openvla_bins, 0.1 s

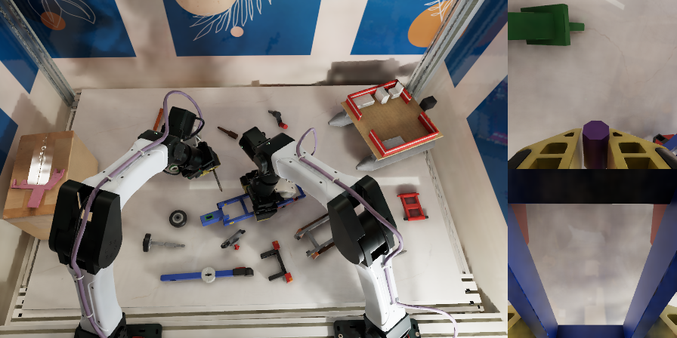R -2 94 932, -26 58 77, 37 80 -48, 64. L -114 -8 956, 45 20 87, 81 -50 -31, 13. Camera 905, 0 -48 -88

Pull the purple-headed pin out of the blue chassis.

128 126 128 130 128 129 62 129 130 127 126 129 128 0
